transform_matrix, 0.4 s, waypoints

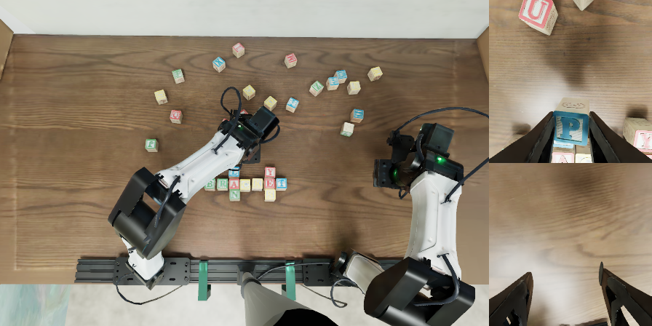R 242 -364 127, 22 -10 -97, -9 -99 9, 60. L 320 23 74, 26 5 -97, 0 -100 -5, 31. Camera 29 18 909, 30 -1 -95, 1 -100 1
right matrix: 0.972 -0.094 0.217 0.242 -0.073 -0.992 -0.104 -0.364 0.225 0.085 -0.971 0.127; gripper: 0.060
left matrix: 0.967 -0.004 0.256 0.320 -0.017 -0.999 0.052 0.023 0.256 -0.055 -0.965 0.074; gripper: 0.031

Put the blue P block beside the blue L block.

right matrix: 0.972 -0.095 0.217 0.242 -0.073 -0.992 -0.104 -0.364 0.225 0.085 -0.971 0.127
left matrix: 0.966 0.023 0.256 0.321 0.001 -0.996 0.084 0.033 0.257 -0.081 -0.963 0.069; gripper: 0.018
